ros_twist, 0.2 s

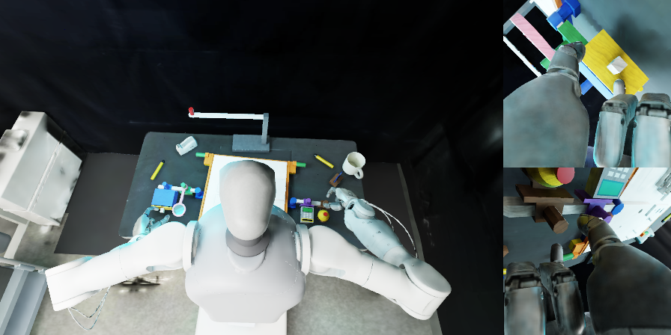R 288 -352 119, 10 38 -92, -90 43 8, 36, tips -49 -74 200, -46 -120 200, -24 -78 97, -3 -79 92, 16 -86 81. L 220 399 74, 60 -48 -64, 52 84 -14, 57, tips -52 66 197, -50 134 197, -24 80 99, -4 81 93, 14 86 82. Camera -173 -13 1281, 47 1 -88, 2 -100 1

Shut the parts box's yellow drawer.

right_twist: {linear: {x: 0.000, y: 0.000, z: 0.000}, angular: {x: 0.00, y: 0.00, z: 0.00}}
right_gripper: {position: 0.038}
right_thumb: {thumb_x: 0.000, thumb_y: 0.000, thumb_z: 0.000}
right_index: {index_x: 0.000, index_y: 0.000, index_z: 0.000}
right_middle: {middle_x: 0.000, middle_y: 0.000, middle_z: 0.000}
right_ring: {ring_x: 0.000, ring_y: 0.000, ring_z: 0.000}
right_little: {little_x: 0.000, little_y: 0.000, little_z: 0.000}
left_twist: {linear: {x: 0.013, y: -0.002, z: 0.002}, angular: {x: 0.00, y: 0.00, z: 0.00}}
left_gripper: {position: 0.060}
left_thumb: {thumb_x: 0.000, thumb_y: 0.000, thumb_z: 0.000}
left_index: {index_x: 0.000, index_y: 0.000, index_z: 0.000}
left_middle: {middle_x: 0.000, middle_y: 0.000, middle_z: 0.000}
left_ring: {ring_x: 0.000, ring_y: 0.000, ring_z: 0.000}
left_little: {little_x: 0.000, little_y: 0.000, little_z: 0.000}
